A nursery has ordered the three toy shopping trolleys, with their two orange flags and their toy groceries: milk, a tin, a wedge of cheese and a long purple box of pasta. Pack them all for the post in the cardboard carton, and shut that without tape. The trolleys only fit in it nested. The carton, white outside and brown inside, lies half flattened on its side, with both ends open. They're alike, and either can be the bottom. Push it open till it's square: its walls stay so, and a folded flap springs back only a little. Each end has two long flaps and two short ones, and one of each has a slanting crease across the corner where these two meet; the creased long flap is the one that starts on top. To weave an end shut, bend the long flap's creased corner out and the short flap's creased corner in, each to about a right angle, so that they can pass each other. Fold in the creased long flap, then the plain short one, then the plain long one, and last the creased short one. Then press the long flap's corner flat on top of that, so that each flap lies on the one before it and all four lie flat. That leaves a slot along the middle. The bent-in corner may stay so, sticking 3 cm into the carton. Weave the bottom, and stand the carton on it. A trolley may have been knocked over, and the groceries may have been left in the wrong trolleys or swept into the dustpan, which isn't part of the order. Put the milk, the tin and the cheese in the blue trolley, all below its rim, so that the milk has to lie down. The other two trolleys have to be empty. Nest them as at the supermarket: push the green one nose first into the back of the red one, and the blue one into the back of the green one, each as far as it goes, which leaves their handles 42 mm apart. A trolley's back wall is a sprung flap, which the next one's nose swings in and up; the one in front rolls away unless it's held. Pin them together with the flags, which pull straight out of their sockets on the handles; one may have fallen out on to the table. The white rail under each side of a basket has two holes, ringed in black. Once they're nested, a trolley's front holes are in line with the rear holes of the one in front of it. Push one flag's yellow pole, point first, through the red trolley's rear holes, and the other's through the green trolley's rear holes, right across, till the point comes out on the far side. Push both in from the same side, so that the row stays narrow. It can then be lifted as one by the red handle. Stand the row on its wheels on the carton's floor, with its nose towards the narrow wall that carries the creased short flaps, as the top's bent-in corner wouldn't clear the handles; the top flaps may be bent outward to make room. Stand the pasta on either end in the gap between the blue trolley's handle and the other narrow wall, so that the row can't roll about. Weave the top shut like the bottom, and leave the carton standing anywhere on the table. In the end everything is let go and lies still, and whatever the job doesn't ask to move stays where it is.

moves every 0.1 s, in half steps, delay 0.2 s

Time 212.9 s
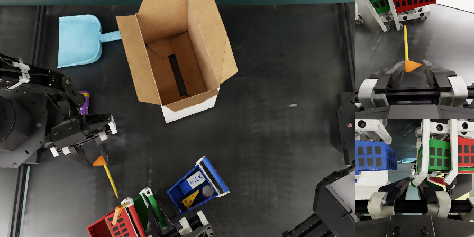C575 R482671251456551574413499450011 L444690273532563429408503461032

L513498505
L513498505
L513498505
L509498504
L506500502
L504500501
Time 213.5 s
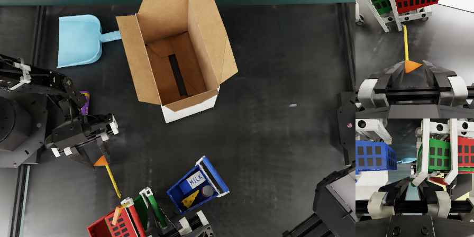C575 R482671251456551574413499450011 L446690274533563430408504460032

hold
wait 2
L494500493
L490500487
L487500484
L484500485
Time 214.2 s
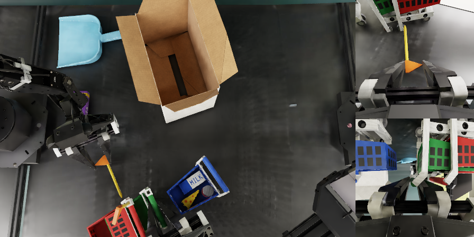C575 R482671251456551574413499450011 L446690273534563430409504460032

L490498487
L494498487
L495498485
L497498486
L497498492
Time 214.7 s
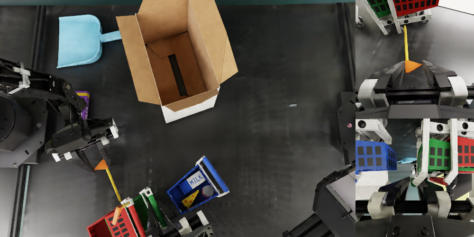C575 R482671251456551574413499450011 L446690271534563430408504460032

L495498496
L496498499
L494498498
L494498498
L494498498
L494500498
L496500500
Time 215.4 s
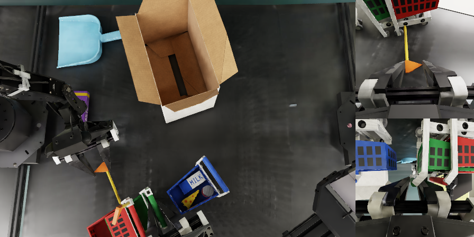C575 R482671251456551574413499450011 L446690270534563430408505460032

hold
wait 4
L501500496
L503500493
L504500491
L504500489
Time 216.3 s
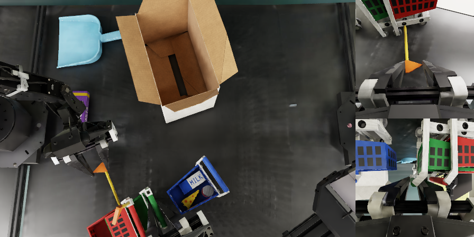C575 R482671251456551574413499450011 L445690269534563430408504460032

R500500500499500502507 L504502491
L502502494
hold
hold
hold
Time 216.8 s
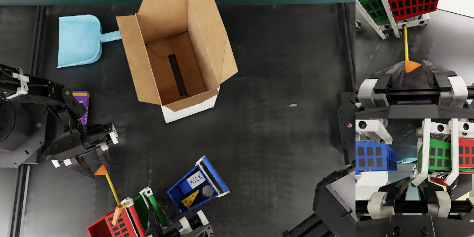C575 R482671251457551574413499450011 L446690268534563430409504460032

R500498500500500500514
hold
hold
R498496499499500502492
R500498500500500500491
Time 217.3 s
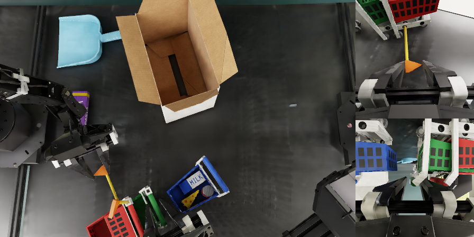C575 R482671251457551574413499450024 L446690268534563430408504460032

R498496499500500500494
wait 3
R502498501
R506498502
R509498504
R513496505
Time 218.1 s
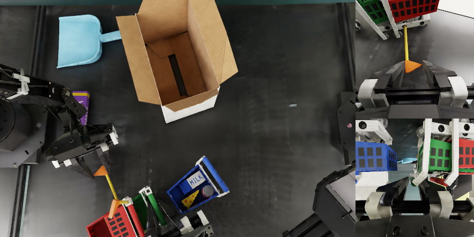C575 R482672251457551574413499450016 L446690268533563430408504460032

R510496502
R506496502
R504496501
R504498500
R504496500
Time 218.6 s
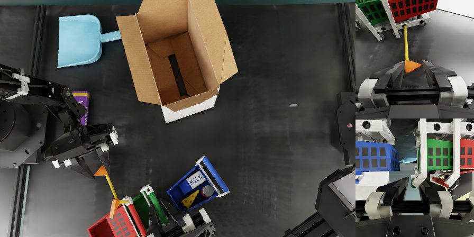C575 R483672252457551575413500450016 L446690268533563430408504460032

R504496500
R502494501
R502496501
hold
hold
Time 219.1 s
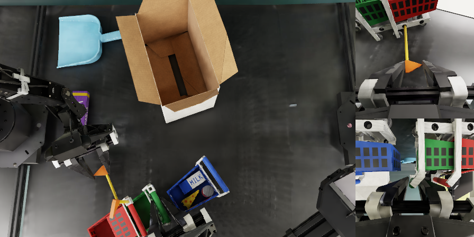C575 R484671252457551575413499450016 L446690268533563430408504460032

hold
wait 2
R500500500500500500493
R500500500500500500493
hold
hold
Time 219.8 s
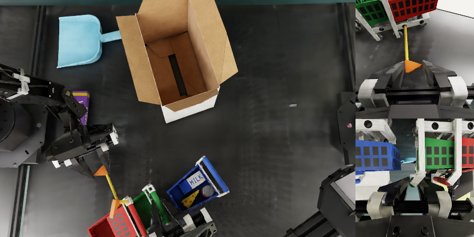C575 R484671252457551574413499450011 L446690268533563430408504460032

hold
hold
R500500500500500500489
R500500500500500500489
R500500500500500500489
hold
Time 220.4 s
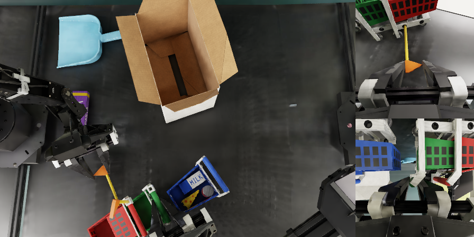C575 R484671252457551574413499450011 L446690268533563430408504460032

hold
R496500499
R491500494
R488498493
R486502492
R485510494
R486512492
R485510494
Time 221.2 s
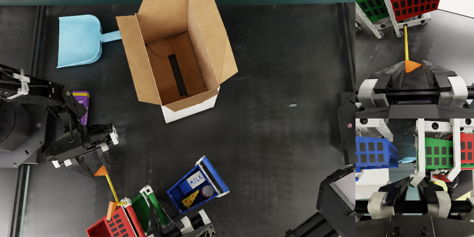C575 R482670251456551574413498450011 L446690268533563430408504460032

R486512492
R489512496
R493510497
R494510500
R496510500
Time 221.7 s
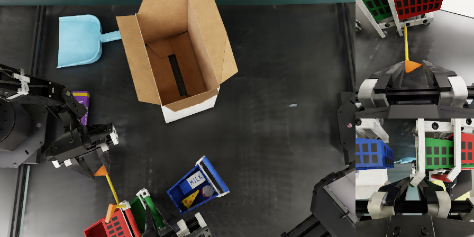C575 R481670250456551574413498450011 L446690268533563430408504460032

R496510500
R496510500
R496508500
R497504501
hold
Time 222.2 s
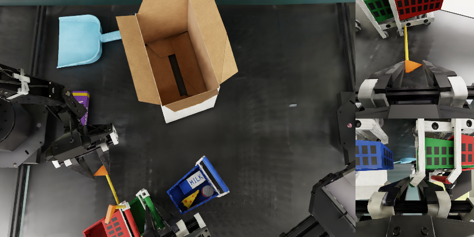C575 R480671249456551574413498450011 L446690268534563430408504460032

hold
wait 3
L482498497502492501490
L465498495502484501490
L441500480502488501490
L427500468
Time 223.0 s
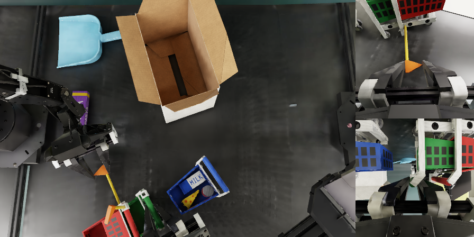C575 R480671249456551574413499450011 L444690268537563432411504456032

L427500466
L425502466
L422502464
L427504466
L457504457
